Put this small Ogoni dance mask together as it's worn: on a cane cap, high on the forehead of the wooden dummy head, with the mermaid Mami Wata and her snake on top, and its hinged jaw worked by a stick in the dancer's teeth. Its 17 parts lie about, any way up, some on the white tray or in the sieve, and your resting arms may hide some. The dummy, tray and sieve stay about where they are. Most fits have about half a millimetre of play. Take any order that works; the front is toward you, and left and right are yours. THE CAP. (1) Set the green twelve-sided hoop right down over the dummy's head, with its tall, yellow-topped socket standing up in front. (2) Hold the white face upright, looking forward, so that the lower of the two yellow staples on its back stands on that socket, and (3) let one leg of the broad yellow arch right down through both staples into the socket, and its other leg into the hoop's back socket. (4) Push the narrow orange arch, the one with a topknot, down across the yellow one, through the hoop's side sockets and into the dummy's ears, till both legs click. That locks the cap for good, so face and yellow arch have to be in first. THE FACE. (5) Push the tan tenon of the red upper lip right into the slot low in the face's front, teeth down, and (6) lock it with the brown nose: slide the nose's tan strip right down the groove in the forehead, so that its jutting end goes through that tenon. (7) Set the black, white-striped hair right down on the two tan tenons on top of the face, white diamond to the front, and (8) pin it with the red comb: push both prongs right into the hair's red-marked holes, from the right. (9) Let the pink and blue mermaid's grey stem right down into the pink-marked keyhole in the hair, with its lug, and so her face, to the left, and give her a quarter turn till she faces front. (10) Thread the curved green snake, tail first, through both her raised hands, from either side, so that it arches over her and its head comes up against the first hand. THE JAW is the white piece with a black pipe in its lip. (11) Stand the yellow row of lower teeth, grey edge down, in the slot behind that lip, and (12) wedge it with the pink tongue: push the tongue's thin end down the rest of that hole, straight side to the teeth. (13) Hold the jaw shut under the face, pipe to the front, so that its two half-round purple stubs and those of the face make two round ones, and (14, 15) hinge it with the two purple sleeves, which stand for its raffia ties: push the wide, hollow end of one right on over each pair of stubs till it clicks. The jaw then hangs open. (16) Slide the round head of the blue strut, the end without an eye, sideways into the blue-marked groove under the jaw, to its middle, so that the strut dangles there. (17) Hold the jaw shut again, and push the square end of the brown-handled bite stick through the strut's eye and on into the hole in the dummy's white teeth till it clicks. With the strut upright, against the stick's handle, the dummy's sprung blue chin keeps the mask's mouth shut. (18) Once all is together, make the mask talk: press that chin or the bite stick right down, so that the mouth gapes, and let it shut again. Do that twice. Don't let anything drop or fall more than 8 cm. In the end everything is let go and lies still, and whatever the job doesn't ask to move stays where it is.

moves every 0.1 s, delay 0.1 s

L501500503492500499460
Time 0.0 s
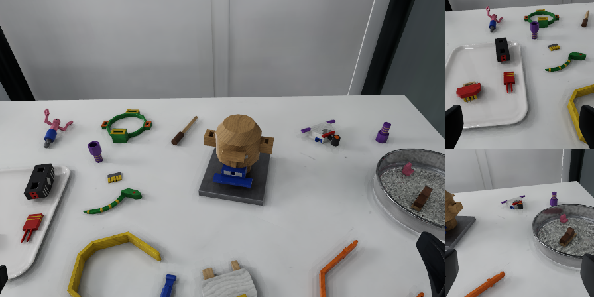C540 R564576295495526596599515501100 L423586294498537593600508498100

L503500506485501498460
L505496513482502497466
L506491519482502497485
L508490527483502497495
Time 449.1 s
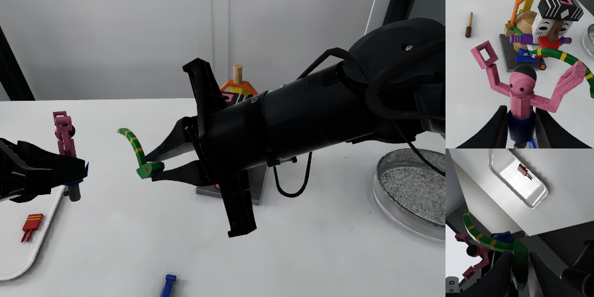C540 R483551309415549519520564425012 L460559310554553565584475451023

R500493488484501507490 L495520508480492496490
R500495490491499504490 L495523510477491497490
R499497492497498502490 L498524510476492498490
R499497493 L500524510476492498490
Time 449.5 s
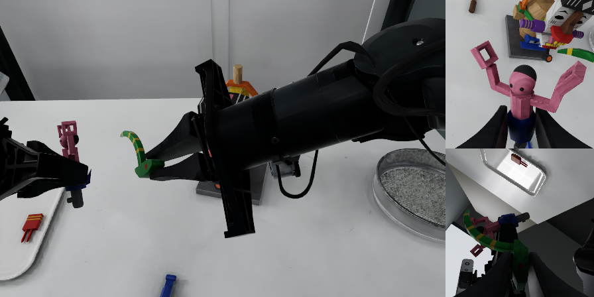C540 R483550308413546516512552416012 L459564312552564557586463465023

R499497494 L505522509476492498490
R500497494 L509520508476493498490
R500498494 L513514503476493499490
R500498495 L515510499478494499490
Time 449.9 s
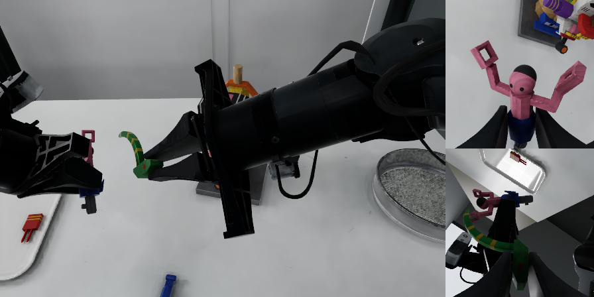C540 R483550307412545514513551415012 L461571316549577541587452487023

R500499497 L512506497483495500490
L509503496489497501490
L507500495494498501490
L506498495496499501490
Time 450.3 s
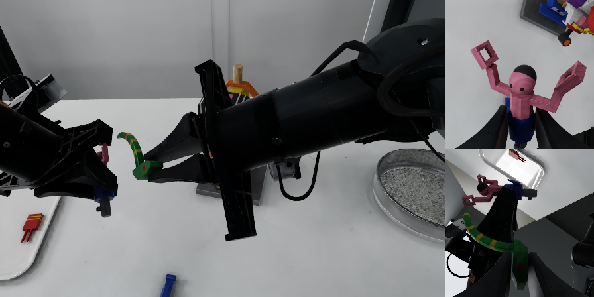C540 R483550307412545514513552415012 L465572315548582532586450499023

L506498495497499501490
L506497495497499501490
L506497496497499501490
L504497497
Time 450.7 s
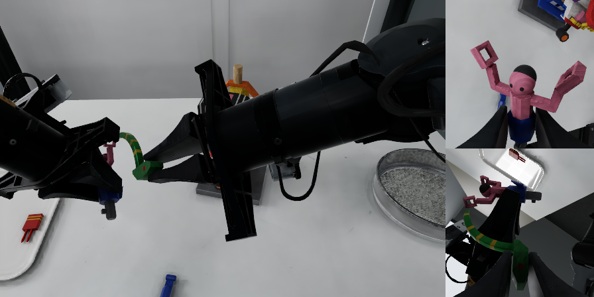C540 R483550307412545514513552415012 L467571314548583530586450502023

L502499499
hold
hold
hold
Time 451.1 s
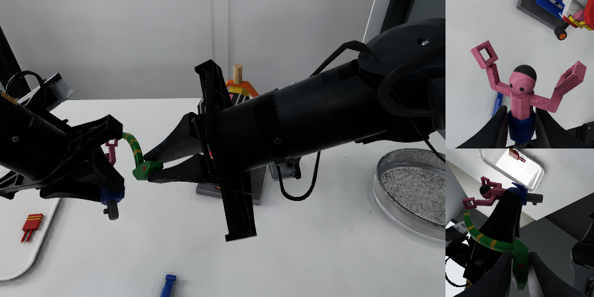C540 R483550307412545514513552415012 L467570313548583529586450503023

L501498499
L503497497500500499490
L504496496
L504496496
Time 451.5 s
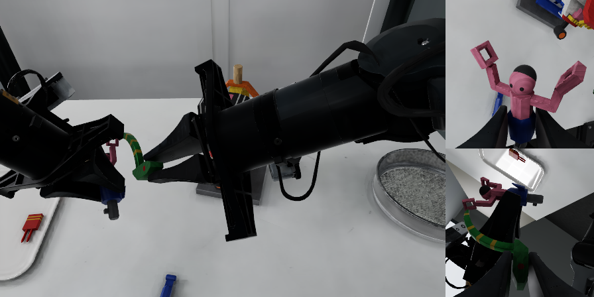C540 R483550307412545514513552415012 L468570313547583529587450502023

L504497497
L502498498
L503496497
L504495497
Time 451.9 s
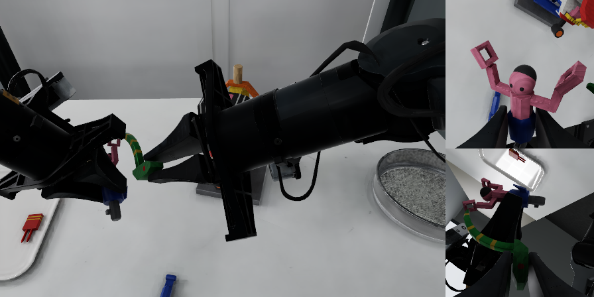C540 R483550307412545514513552415012 L468569313548583529586449502023

L505494496
L505493496
L504494496
L504494496
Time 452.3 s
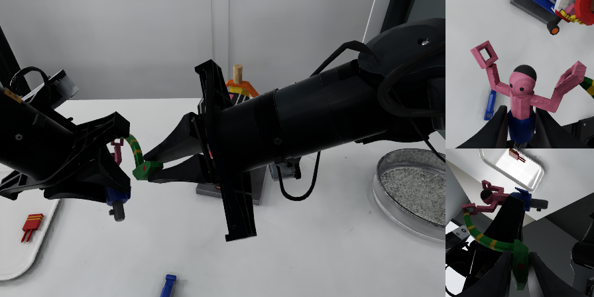C540 R483550307412545514513552415012 L470568311548583529586449503023

L505493496
L504494496
L503495497504502503490
L501497498509505505490
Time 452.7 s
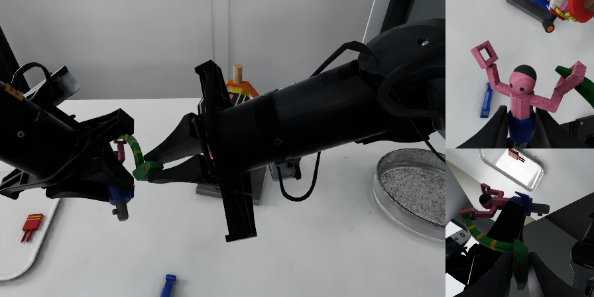C540 R483550307412545514513552415012 L472567310548583529586449503023

L501498500513507507490
L500498502516508508490
L499500502517508509490
L498500503517508509490
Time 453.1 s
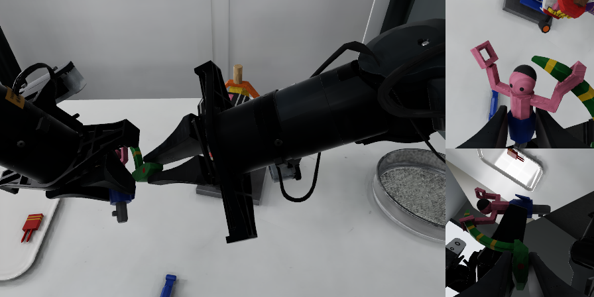C540 R483550306412545513514551415012 L472566309543582537590458487023

L498500503517508509490
L499500503517508509490
L499500503517508509490
L499500503517509509490
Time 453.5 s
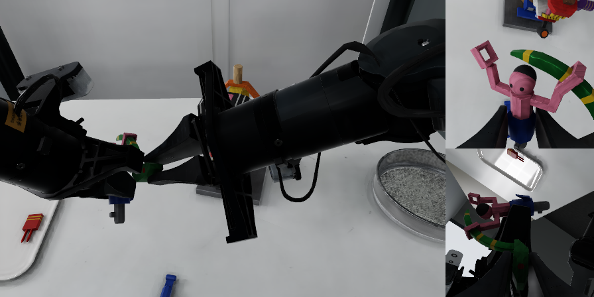C540 R483550306412545513514551415012 L472566309539579547592472471023

L499500502515508508490
L500500502513506506490
L500500501508503503490
L500500501505502501490
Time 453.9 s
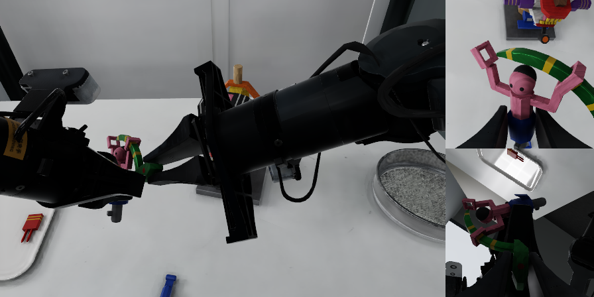C540 R483550306412545513514551415012 L472566309537576554591484461023

hold
hold
hold
hold
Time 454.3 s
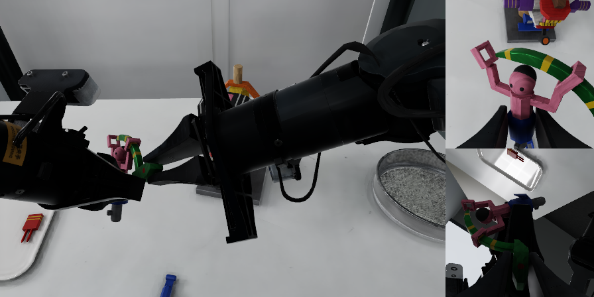C540 R483550306412545513514551415012 L472566309537575555591484461023

hold
hold
hold
hold
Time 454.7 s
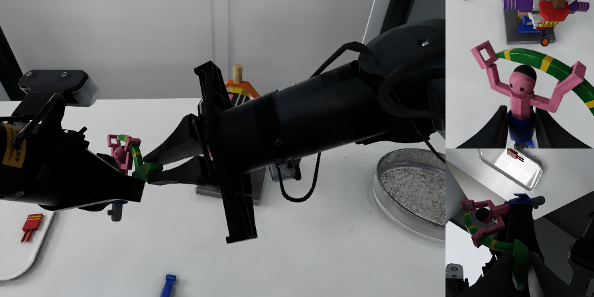C540 R483550306412545513514551415013 L472566309537574556590484460023

L501501499501499499490
L502501498503499498490
L501501498502499498490
hold
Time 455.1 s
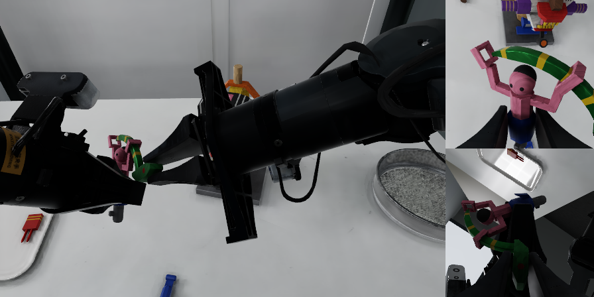C540 R483550306412545513514551415013 L472567309538573557590484460023

L500501499502501501490
L500501500504502502490
L500501500506503504490
L499501500507503504490
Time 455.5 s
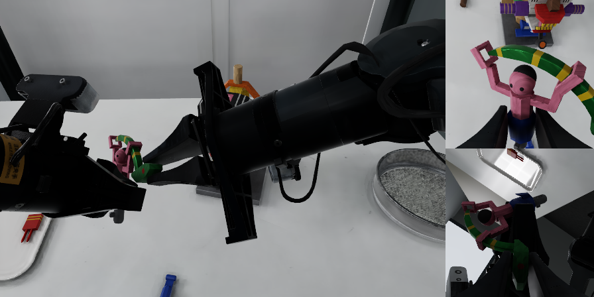C540 R483550306412545513514551415013 L473567309538570560589488457023

L499501500508504505490
L499501500509504506490
L499501501510504506490
L499501501510504507490
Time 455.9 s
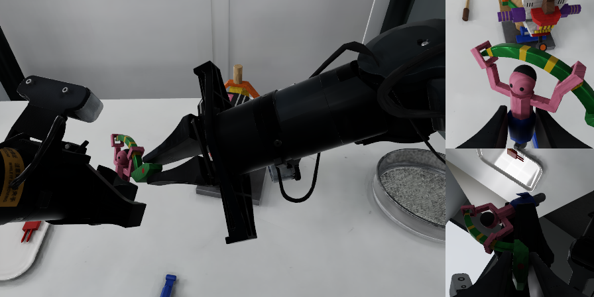C540 R483550306412545513514551415013 L473567308538567564588497452023

L499501501510505507490
L499501501510505507490
L500501501511505507490
L500501500511506507490
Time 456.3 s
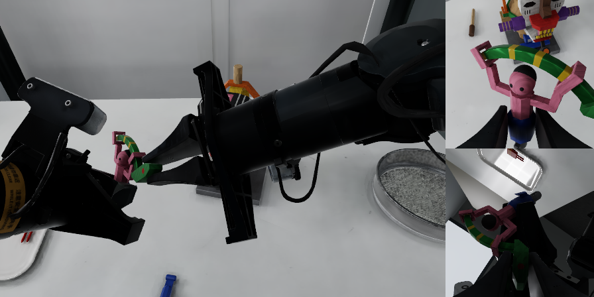C540 R483550306412545513514552416013 L472567309537562570585508448023

L500502500511507508490
L501502500512509510490
L502502500509507509490
L502502499506506508490
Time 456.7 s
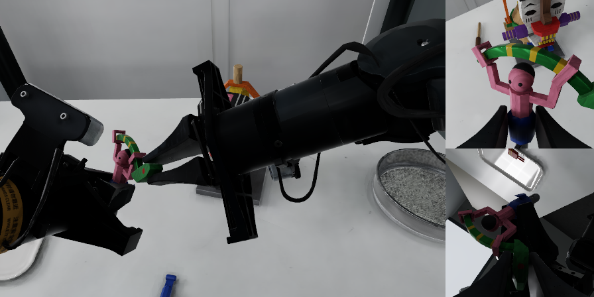C540 R483550306412545513515553416013 L472567309537555575584516447023

L502503499504506508490
L502503499503506508490
L502503498503506507490
L502503498503506507490
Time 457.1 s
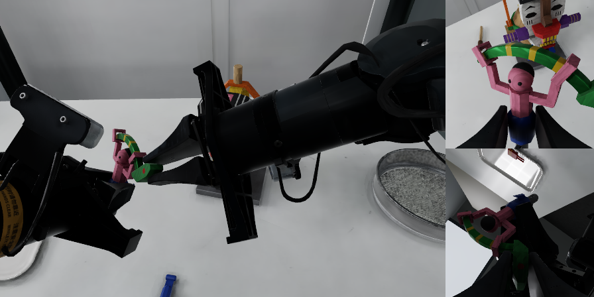C540 R483550306412545513514552416013 L472566309537554576583517447023

L502503499502506507490
L502503499502505506490
L502503498502505506490
L502503499502504505490
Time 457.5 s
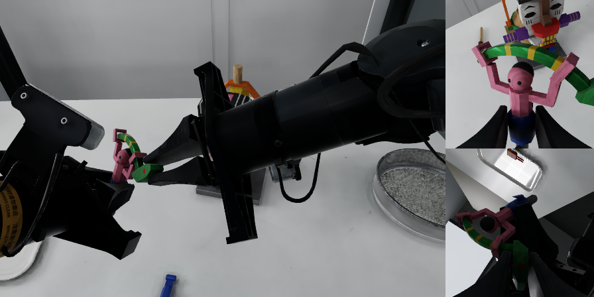C540 R483550306412546513514552415013 L471566309537554576582519447023

L502502499505504502490
L501501500509504499490
L501501500512506502490
L501501500512507506490
